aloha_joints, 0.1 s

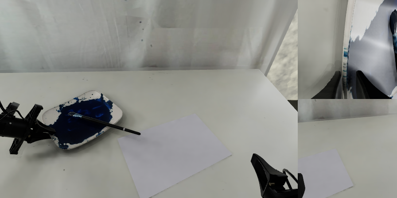R joints -1 0 1 0 20 6, 178 -280 165, 96 10 -28, 8 -99 -8, 100. L joints 24 120 -55 -68 48 35, 374 308 27, 38 -55 -74, 51 -54 67, 14. Camera -5 -36 486, 76 2 -65, 0 -100 -4
[0.415, 2.089, -0.958, -1.180, 0.838, 0.614, 0.14, -0.011, -0.001, 0.015, 0.002, 0.343, 0.098, 1.00]

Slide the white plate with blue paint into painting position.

[0.413, 2.087, -0.954, -1.185, 0.836, 0.616, 0.00, -0.011, -0.001, 0.015, 0.002, 0.343, 0.098, 1.00]
